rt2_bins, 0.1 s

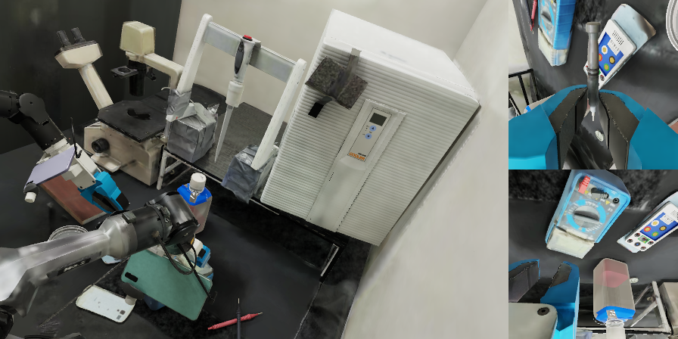R 312 -306 145, 53 5 -85, -3 100 4, 27. L 360 -57 96, 19 -70 -68, -8 68 -73, 11. Camera -220 -494 806, 81 19 -56, 39 -88 28

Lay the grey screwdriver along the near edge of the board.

0 127 107 120 122 135 135 212 128 141 126 143 103 100 255
